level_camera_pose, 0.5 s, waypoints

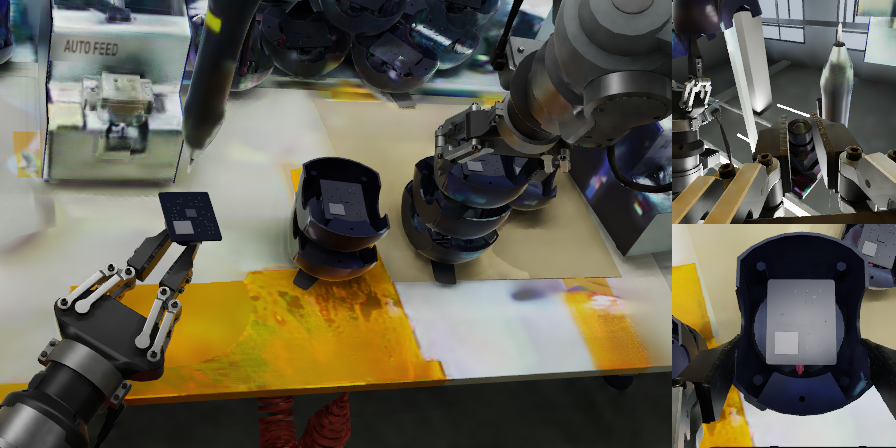R 316 628 688, 7 91 40, 100 -9 3, 76. L 51 625 546, 42 -26 87, -90 0 44, 15. Camera 737, 20 71 67, 96 -27 0
R579657422507591540600491503076 L513656387542474587410500544015

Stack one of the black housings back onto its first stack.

R582654426505590543600494503063 L513656387542474587410500544000
